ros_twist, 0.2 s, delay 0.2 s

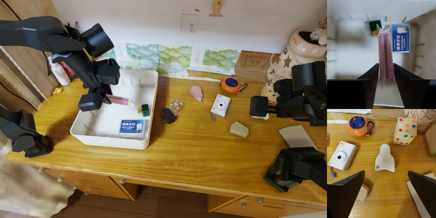R 198 -382 95, 55 -1 -84, -1 -100 0, 82. L 157 166 127, 5 -27 -96, -100 -9 -2, 22. Camera -186 -62 566, 59 8 -81, 13 -99 0

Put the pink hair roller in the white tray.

right_twist: {linear: {x: 0.000, y: 0.000, z: 0.000}, angular: {x: 0.00, y: 0.00, z: 0.00}}
right_gripper: {position: 0.082}
left_twist: {linear: {x: -0.079, y: 0.042, z: -0.144}, angular: {x: 0.07, y: 0.04, z: -0.14}}
left_gripper: {position: 0.000}
